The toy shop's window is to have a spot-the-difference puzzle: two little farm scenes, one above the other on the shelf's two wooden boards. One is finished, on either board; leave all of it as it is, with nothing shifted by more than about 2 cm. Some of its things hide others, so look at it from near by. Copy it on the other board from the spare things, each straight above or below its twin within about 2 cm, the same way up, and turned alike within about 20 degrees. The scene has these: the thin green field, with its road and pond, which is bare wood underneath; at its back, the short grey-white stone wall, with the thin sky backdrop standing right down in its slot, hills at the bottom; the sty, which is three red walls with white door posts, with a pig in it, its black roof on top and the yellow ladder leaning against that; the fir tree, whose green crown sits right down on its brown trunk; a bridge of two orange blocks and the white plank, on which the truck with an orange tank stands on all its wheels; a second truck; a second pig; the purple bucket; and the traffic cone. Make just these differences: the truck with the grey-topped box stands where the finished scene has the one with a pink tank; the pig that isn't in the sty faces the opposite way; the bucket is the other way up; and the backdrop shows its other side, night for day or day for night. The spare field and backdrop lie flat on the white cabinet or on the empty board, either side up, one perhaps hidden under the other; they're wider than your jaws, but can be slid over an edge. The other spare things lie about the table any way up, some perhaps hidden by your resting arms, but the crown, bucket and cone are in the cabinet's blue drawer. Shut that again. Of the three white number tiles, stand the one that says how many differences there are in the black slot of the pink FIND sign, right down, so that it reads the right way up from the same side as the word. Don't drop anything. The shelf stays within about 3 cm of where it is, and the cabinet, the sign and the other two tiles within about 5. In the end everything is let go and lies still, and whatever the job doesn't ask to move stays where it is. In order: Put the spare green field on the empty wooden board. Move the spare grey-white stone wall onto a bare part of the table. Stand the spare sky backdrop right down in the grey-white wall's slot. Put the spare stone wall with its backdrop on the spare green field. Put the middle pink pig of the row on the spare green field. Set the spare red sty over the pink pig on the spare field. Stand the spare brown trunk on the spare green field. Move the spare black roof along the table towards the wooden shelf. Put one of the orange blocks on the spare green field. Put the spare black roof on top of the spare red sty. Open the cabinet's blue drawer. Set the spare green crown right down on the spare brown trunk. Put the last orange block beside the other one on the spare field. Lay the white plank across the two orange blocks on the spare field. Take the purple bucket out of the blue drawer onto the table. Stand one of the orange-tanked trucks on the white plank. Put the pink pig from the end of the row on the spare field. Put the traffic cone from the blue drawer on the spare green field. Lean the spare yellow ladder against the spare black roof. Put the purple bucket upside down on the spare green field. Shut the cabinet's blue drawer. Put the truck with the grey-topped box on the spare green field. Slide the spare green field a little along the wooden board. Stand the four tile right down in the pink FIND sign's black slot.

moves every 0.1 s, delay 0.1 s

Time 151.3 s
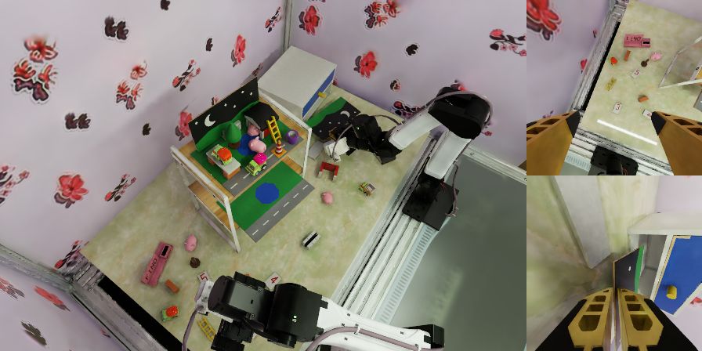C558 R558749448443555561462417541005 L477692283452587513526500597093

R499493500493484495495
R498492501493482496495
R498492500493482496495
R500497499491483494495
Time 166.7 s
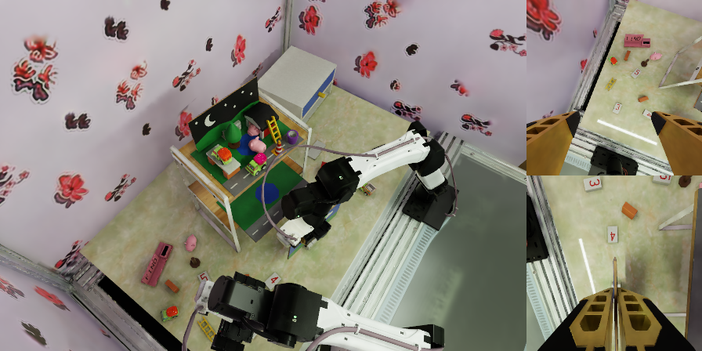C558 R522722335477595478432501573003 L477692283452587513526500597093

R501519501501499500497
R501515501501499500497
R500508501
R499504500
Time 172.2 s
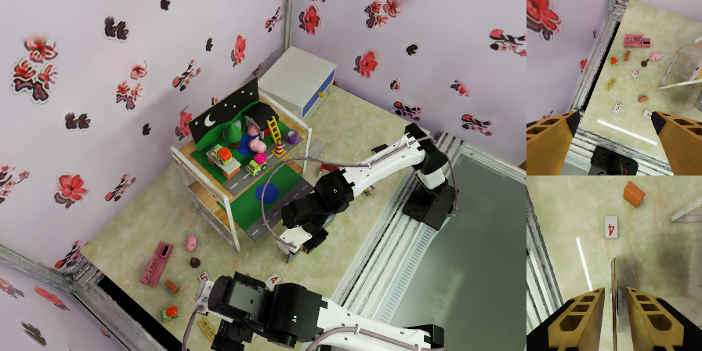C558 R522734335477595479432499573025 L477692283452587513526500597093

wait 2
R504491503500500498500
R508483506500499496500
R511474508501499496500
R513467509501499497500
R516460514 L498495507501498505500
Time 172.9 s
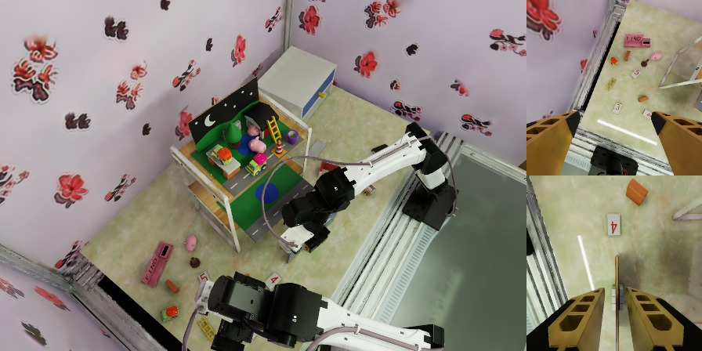C558 R524732336479595479431501573025 L477692283452587513526500597093

R520455518501501497500 L496491514501496509500
R519442524499504500500 L503496529500496511500
R517432529497508503500 L509504538499496510500
R512429534494511509500 L516511544499496510500
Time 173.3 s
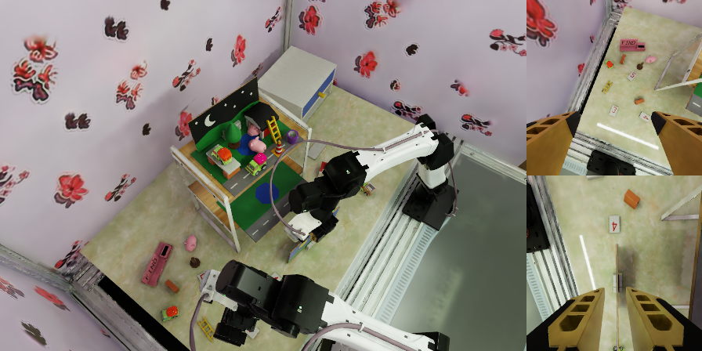C558 R527718339478595478432501573025 L478692290448584514529502596093

R508429537491514514500 L517512545500494512500
R510430541490517517500 L519511546502494516500
R513434544489518518500 L520508547505494519500
R515441551490521518500 L523510547508494522500
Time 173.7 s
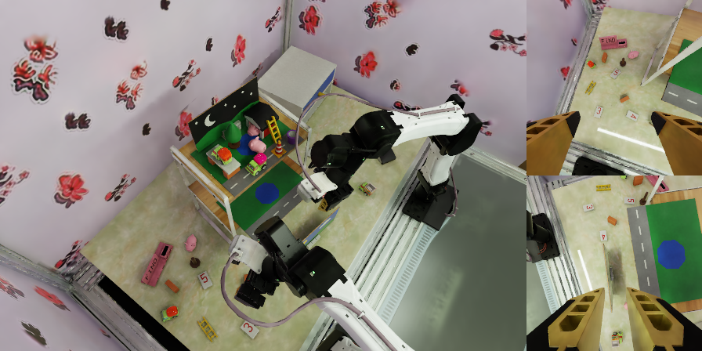C558 R531695352460588475442497582025 L489699308443581516537507593093

R514447557492523518500 L526512549511495524500
R516457564493526516500 L533510547516496525500
R518464568494528514500 L538507545521497526500
R526479571496530507500 L546504540528498525495
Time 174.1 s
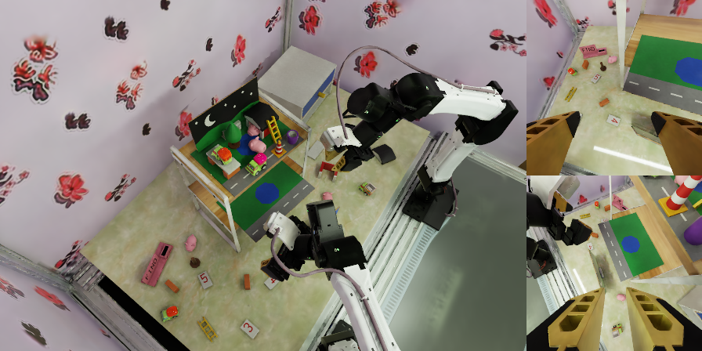C558 R540678371440578480463496593025 L503706325432568526544509590093

R533490573497532502500 L552503535533500523495
R538498572498533499500 L559505527537503519500
R542505572498534496500 L564507521540505516500
R545510570498535494500 L563517512537507511500
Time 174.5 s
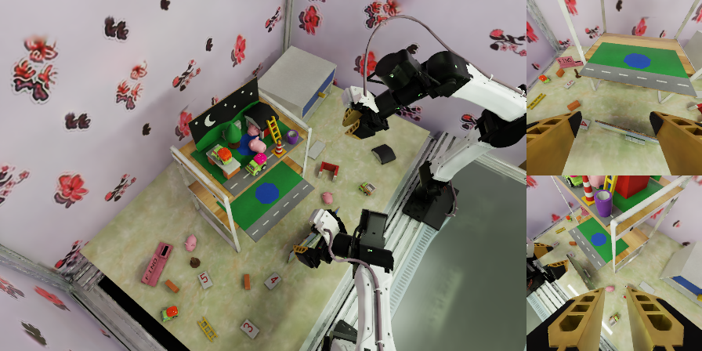C558 R551672393432573497494499600025 L525712337426545550555497583089

R547514568497537493500 L560525505533509507500
R550520564497537491500 L545536502522509503500
R552524561497537491500 L535544502513509501500
R544526560498536495500 L514549503504505500500
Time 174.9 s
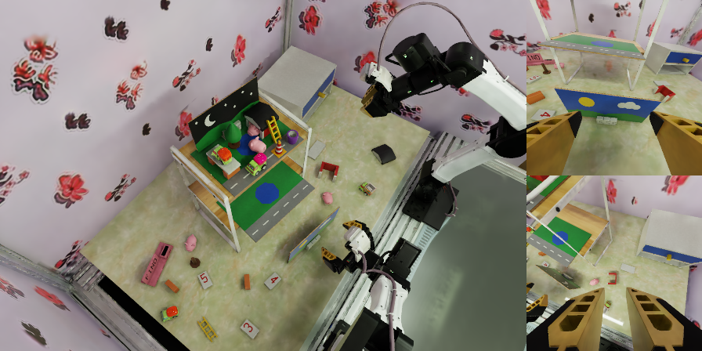C558 R565675414438576519531502595025 L545726339435528570570487570089

R537527561500534499500 L500552503497504501500
R524537551502527500500 L491540501494501503500
R513544545503521501500 L488528499493499504500
R505543528502513499500 L488515496495498505500
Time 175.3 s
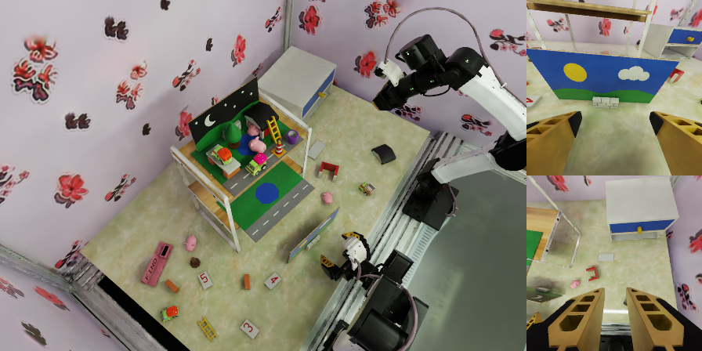C558 R579688429451581533559503581025 L547743339437530572573492568089

R502535520501509499500 L487512491494498507500
R497515514503505500500 L489509490495499507500
R496502512505503502500 L490507492496499506500
R496495512505503502500 L492504494497499505500
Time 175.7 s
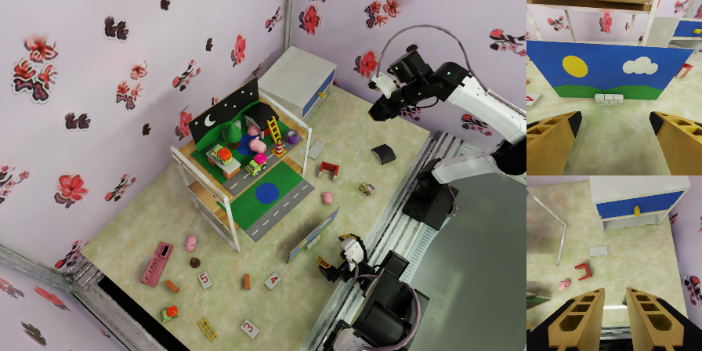C558 R580701432456584532563503577025 L545746338436531571573496568089

R498495511505503502500 L492503495497498504500
R499497510504503501500 L492503495497498504500
R499497510504503500500 L492503495497498504500
R499498510503504500500 L493503495497499504500
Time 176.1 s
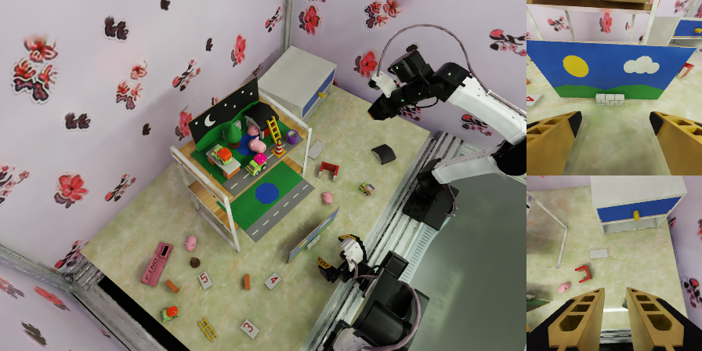C558 R580700432455583534563503577025 L545746338436531570573496568089

R499498509503503500500 L494503495498499504500
R499499507502503500500 L496502496498499503500
R500500505 L498500498
R500501503 L498498500
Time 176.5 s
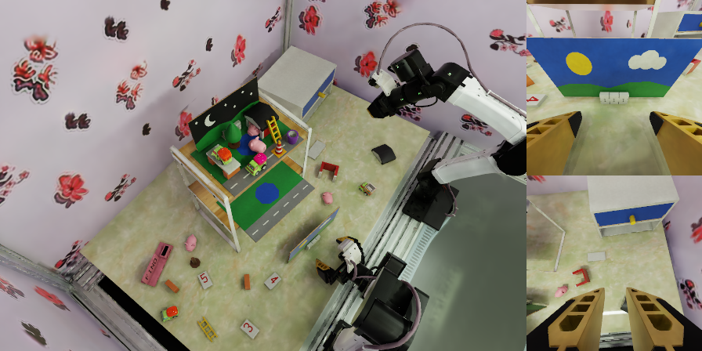C558 R579699434455581537565501576025 L544747337435532569573500568089

R500502501 L499497500
R500502500 L499497500
L500498500
L501498501
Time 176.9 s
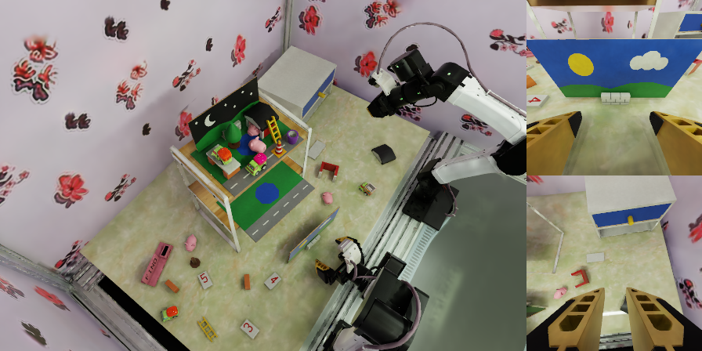C558 R579700435456581538566500575025 L543747336435531569573501569089

L501498501
L502498502
L502498502
L502498502
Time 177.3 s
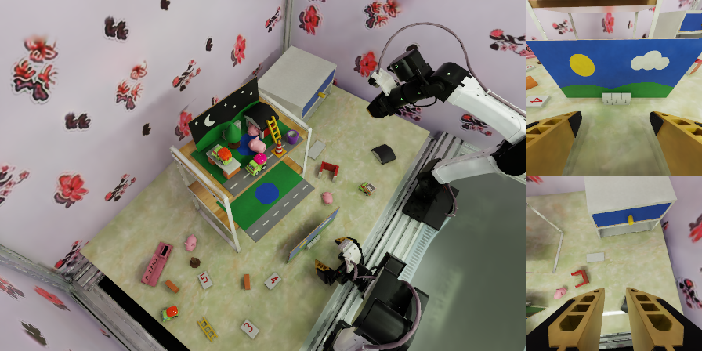C558 R579700435456581538566500575025 L543747336434531569572501569089

L502498502
L502498502
L502498502
L502499502
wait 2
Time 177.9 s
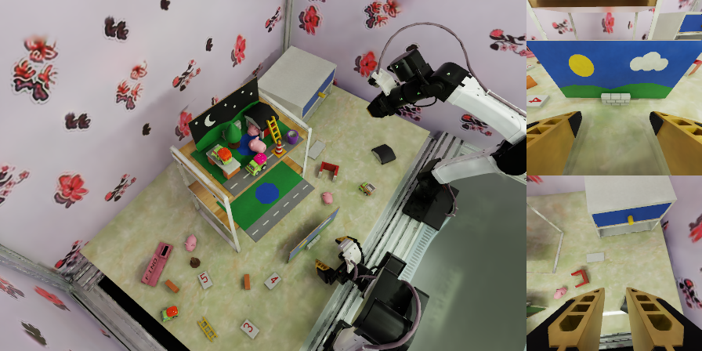C558 R579700435456581538566500575025 L543747337434531569572500569089

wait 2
L500500504501501500500
L500500508502501499500
L498502511
L494505512501502499500
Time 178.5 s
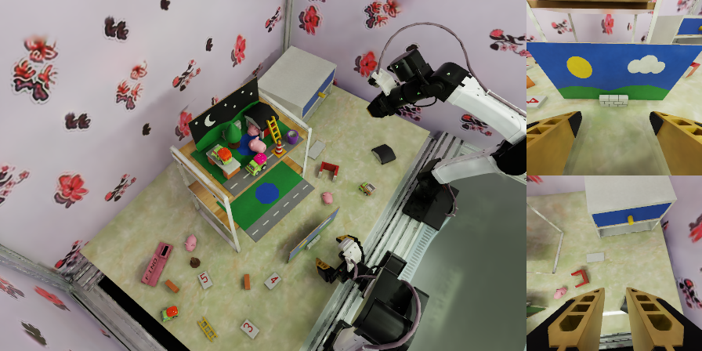C558 R579700435456581538566500575025 L543746338434530569572498569089

L492510513
L491512513499504500500
L491515513498505500500
L491515513499505500500
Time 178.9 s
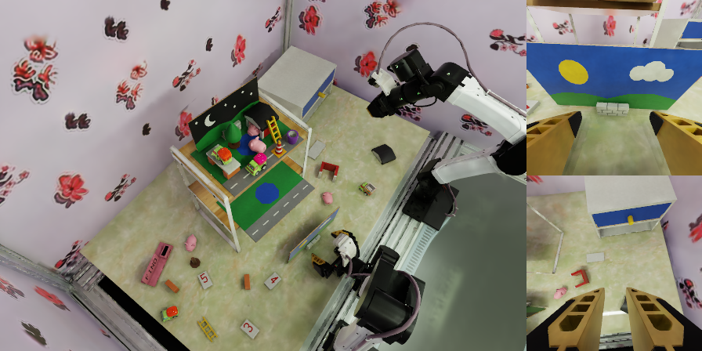C558 R579700435456581538566500575025 L540747342433528568571497571089

L491514513499505500500
L491514511498505500500
L492513507498504499500
L494512503497504500500
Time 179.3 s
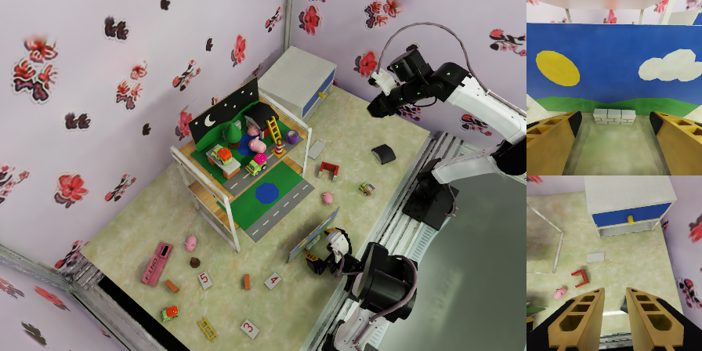C558 R579700435456581538566500575025 L535751345432528568570499571089

L498510501497504499500
L500508500497504499500
L501507499498504499500
L501507499498504499500
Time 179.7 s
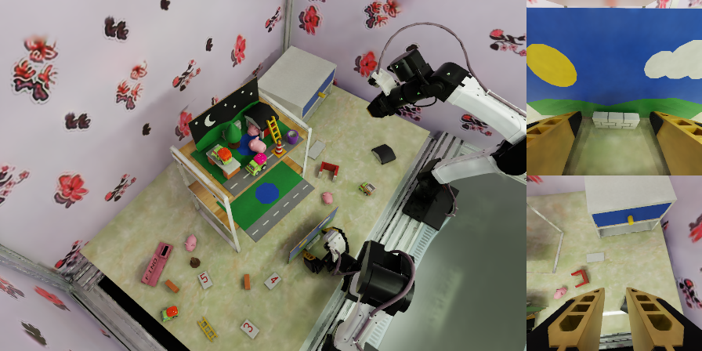C558 R579700435456581538566500575025 L534752346432529567570499571089

L500507499498504500500
L500507498497504500500
L500506498497503500500
L501503499
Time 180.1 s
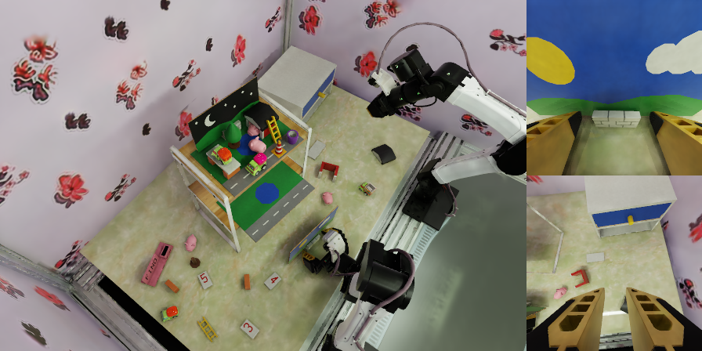C558 R579700435456581538566500575025 L534753346433530568572500570089

hold
hold
hold
hold
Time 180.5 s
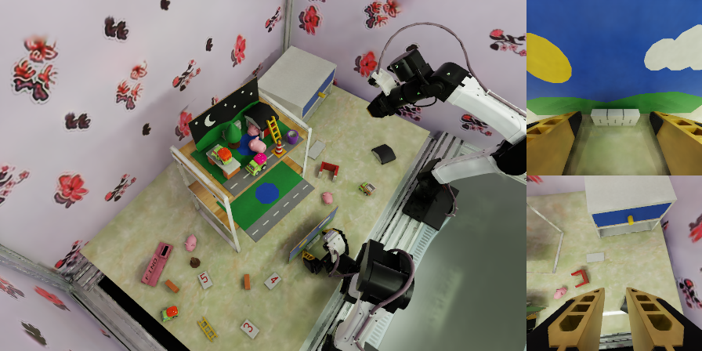C558 R579700435456581538566500575025 L535754346435530569573500569089

hold
L499500499500500500460
L499501499500500500460
L499500499500500500476
